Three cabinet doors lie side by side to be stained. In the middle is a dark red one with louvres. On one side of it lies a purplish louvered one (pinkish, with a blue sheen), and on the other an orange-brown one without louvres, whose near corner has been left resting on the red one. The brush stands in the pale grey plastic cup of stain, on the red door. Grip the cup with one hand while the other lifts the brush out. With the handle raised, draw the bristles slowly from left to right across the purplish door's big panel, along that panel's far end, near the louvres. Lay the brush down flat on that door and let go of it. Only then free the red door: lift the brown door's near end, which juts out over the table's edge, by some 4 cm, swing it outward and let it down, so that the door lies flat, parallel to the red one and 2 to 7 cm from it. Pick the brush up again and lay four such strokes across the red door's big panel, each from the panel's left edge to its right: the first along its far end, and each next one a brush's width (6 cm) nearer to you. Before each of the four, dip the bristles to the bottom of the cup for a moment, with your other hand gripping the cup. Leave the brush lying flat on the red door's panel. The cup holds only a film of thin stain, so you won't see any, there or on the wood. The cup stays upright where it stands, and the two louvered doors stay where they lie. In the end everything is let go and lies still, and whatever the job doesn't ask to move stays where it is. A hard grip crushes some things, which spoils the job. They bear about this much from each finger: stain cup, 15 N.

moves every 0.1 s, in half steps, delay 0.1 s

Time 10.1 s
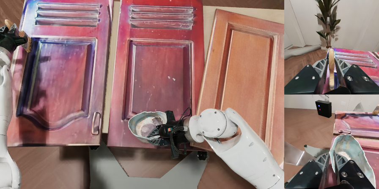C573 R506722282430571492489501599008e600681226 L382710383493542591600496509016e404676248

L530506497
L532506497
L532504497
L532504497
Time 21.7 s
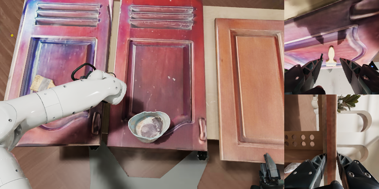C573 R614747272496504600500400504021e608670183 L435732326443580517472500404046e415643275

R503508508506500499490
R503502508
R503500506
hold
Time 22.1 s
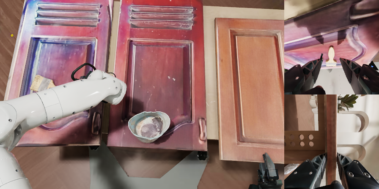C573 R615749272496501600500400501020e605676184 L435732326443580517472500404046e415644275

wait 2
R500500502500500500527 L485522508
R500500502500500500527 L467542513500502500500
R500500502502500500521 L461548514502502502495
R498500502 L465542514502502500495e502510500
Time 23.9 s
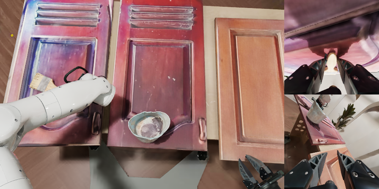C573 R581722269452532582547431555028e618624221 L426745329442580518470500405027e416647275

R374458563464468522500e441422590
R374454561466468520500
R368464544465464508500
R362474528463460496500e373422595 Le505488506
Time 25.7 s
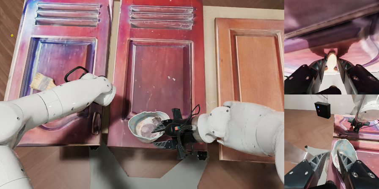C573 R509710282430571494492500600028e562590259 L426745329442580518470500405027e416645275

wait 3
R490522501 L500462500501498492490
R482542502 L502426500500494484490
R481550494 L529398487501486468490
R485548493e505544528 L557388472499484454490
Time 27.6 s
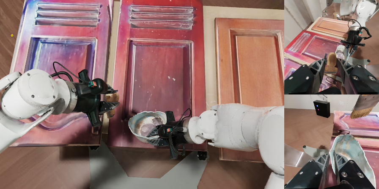C573 R505722283430571494492500600008e561600265 L484676303563575521532500405027e385636238

L581488450501490466490
L556494460498494476490
L528498481499496488490
L507504489
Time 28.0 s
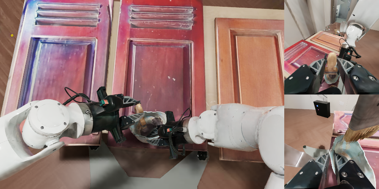C573 R505722283430571494492501600008e561600265 L499673295577558527539492408027e383636234

hold
hold
hold
hold
hold
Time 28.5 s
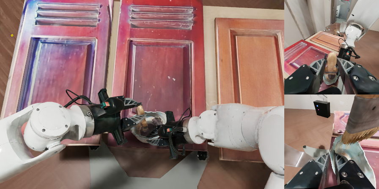C573 R505722283430571494492501600008e561600265 L499673294577558527539492408027e383637234

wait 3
L496528498504512498490
L490558499507524493490
L494606499500514496490
L506634499
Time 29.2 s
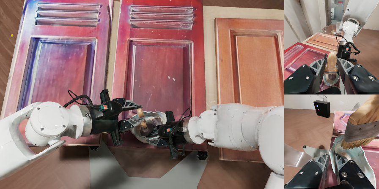C573 R505722283430571494492501600008e561600265 L499681294581554522529495404027e383638234

L513628493
L512606495
L508570497
L504548498
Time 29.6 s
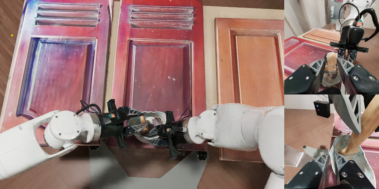C573 R505722283430571494492501600008e561600265 L501704294581555521529494404027e385644239

L502526502e504520504
L502516500e502516500
L498510502
L496510502
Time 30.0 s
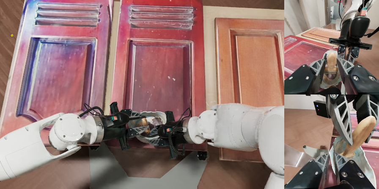C573 R505722283430571494492501600008e561600265 L502708293582554521529493404027e386646240

L494510503
L494510503
L494510503
L494510503
L494510503
L494510503
L494510503
L494510503
L490476501
L486442501
L486396503
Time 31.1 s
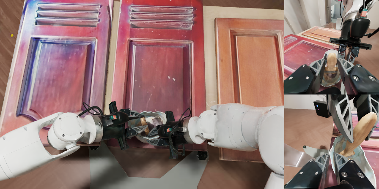C573 R505722283430571494492501600008e561600265 L501705294581555521530493405027e386645238

L488368503
L487362509
L485366512
L480414558508488497490
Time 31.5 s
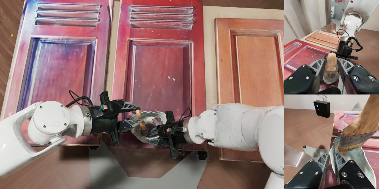C573 R505722283430571494492501600008e561600265 L498681294581556520530492405027e383639234

L474460603508478495490
L469496626503474494490
L469508632503474494490
L473532627504480496490e523544550
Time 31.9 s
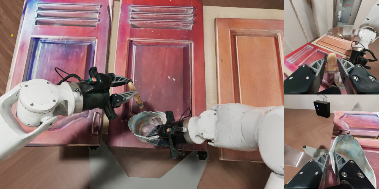C573 R505722283430571494492501600008e561600265 L492673314579552534543494410027e385639238

L474550623502486498490e530552555
L478554623499488494490
L478554623502488496490
L476562621500488498490
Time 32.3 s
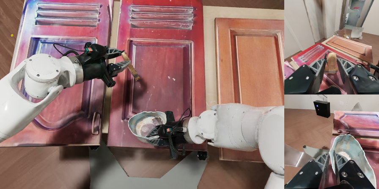C573 R505722283430571494492501600008e561600265 L487683340575549544552495415027e391648249

L476560619500488498490
L476558621500488498490
L478558621500488496490e575542561
L487564588500492498490e565542546
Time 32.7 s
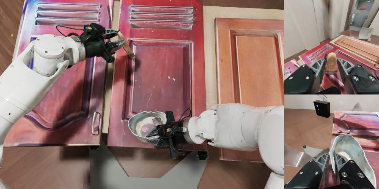C573 R505722283430571494492501600008e561600265 L483695365572548550559494420027e402655261

L496568555500494498490
L503556526
L507544507
L506526499
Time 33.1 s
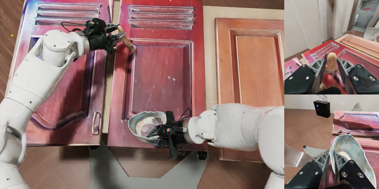C573 R505722283430571494492501600008e561600265 L482707375571547553562494422027e412661267

L504518498
L504510498
L504508498
L502508496
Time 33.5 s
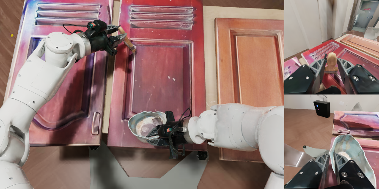C573 R505722283430571494492501600008e561600265 L483709376571546553562494422027e413662268

L502508496
L502508496
L502508496
L502506496
L502506496
L516506494
L528504495499500506490
L538504494
L539504492
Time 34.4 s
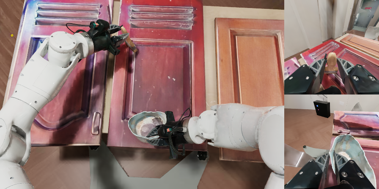C573 R505722283430571494492501600008e561600265 L486709376570548553563495422027e414662268

L536506494
L536506496
L538506496
L538506494
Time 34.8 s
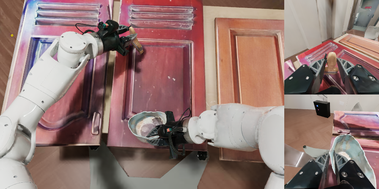C573 R505722283430571494492501600008e561600265 L493709375570548553563495422027e416663269

L536506494
L536506494
L536506494
L538506494
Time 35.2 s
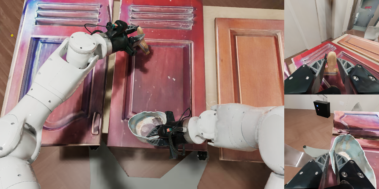C573 R505722283430571494492501600008e561600265 L500709375570548553563495422027e419664271

L536506494
L536506494
L536506494
L536506494e522514504
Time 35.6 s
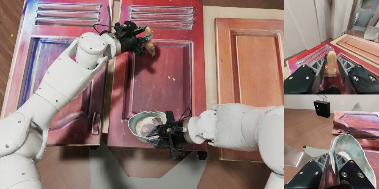C573 R505722283430571494492501600008e561600265 L507709375570548553562495422027e423665272

L536506494e522516502
L534506497
L532504497
L530504499
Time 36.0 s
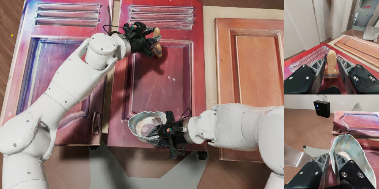C573 R505722283430571494492501600008e561600265 L514709374570548553562495422027e427667273

L532504499
L532504499
L532504497
L532504497
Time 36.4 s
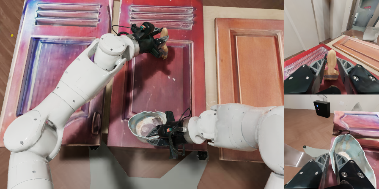C573 R505722283430571494492501600008e561600265 L521709373570548553562495422027e431668274

L532504499
L532504499
L532504499
L532504499
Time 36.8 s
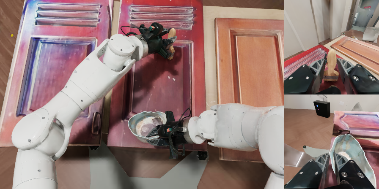C573 R505722283430571494492501600008e561600265 L528709373570548553562495422027e436668275

L532504499
L532504499
L532504499
L532504499
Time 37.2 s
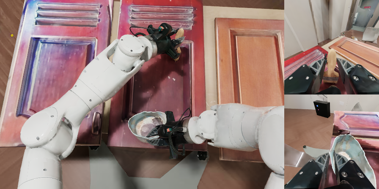C573 R505722283430571494492501600008e561600265 L535709373570548553562495422027e441668276

L532504499
L532504499
L532502499
L530502499
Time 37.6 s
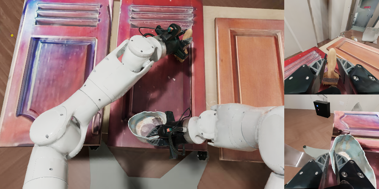C573 R505722283430571494492501600008e561600265 L542709372570548552562495422027e446668277

L530502499e532506499
L530502501e532506499
L518502500
L504500502
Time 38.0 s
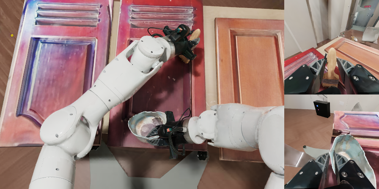C573 R505722283430571494492501600008e561600265 L548710372570548552562495422027e452669277

hold
L496500502
L496500502
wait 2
L485470495
L473440487
L454418462505506493490
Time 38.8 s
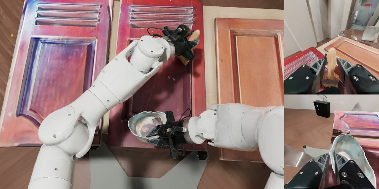C573 R505722283430571494492501600008e561600265 L545708371569550552562495422027e448669277

L443414435507512489490
L425430417507514487490
L426434407509518485490
L426440401509520485490
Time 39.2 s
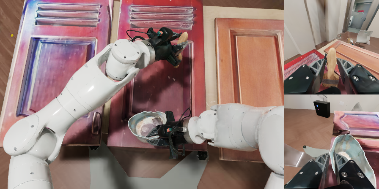C573 R505722283430571494492501600008e561600265 L531693358576544548556494417027e427670270

L426440401509520487490e398500428
L426440401509520487490e406492423
L424440405509518485490
L422442403507516487490
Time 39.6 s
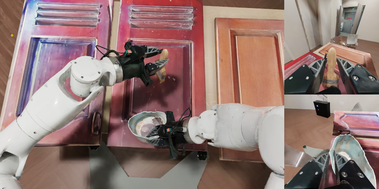C573 R505722283430571494492501600008e561600265 L515683338586534539543494410027e405668256

L424444401507518489490
L441454393507514491490
L454470386505510493490
L477486372502506496490
